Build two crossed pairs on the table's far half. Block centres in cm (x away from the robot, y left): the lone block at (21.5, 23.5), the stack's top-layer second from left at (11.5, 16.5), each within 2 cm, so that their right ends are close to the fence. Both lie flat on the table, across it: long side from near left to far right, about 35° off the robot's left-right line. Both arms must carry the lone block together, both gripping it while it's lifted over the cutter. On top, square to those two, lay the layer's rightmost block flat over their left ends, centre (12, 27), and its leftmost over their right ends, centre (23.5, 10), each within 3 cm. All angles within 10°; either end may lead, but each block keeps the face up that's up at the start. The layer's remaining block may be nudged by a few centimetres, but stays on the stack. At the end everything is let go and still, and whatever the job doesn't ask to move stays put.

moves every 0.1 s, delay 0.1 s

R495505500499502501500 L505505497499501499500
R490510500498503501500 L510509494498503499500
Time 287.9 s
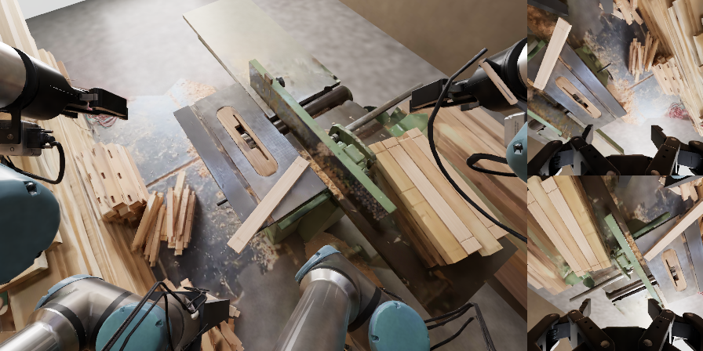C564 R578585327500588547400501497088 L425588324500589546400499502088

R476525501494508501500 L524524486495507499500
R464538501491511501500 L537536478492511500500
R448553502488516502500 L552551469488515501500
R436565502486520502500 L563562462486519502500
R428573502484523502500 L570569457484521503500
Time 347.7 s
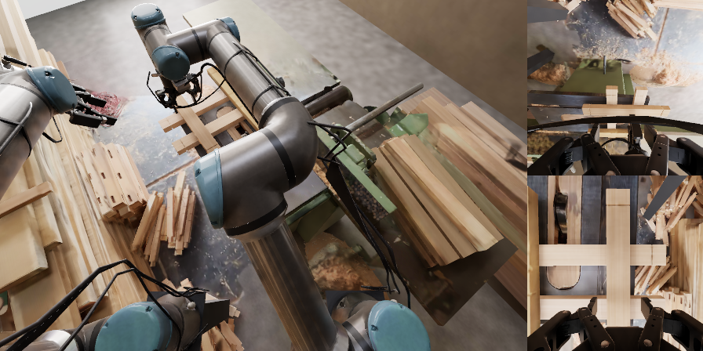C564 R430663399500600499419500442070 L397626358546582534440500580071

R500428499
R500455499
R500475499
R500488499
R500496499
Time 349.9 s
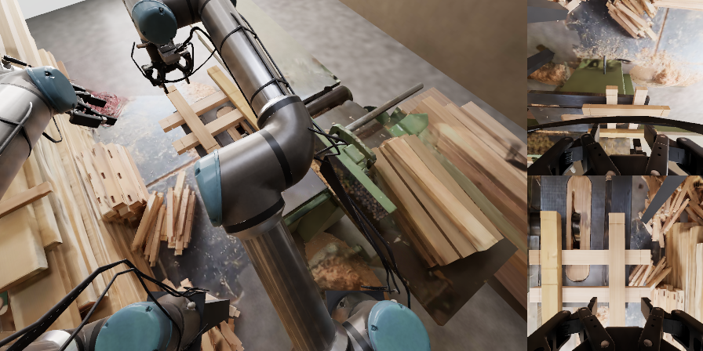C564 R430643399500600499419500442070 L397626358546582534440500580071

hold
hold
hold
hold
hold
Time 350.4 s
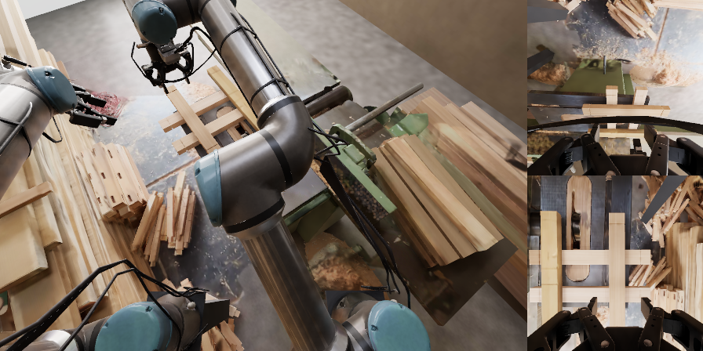C564 R430643399500600499419500442070 L397626358546582534440500580071

done
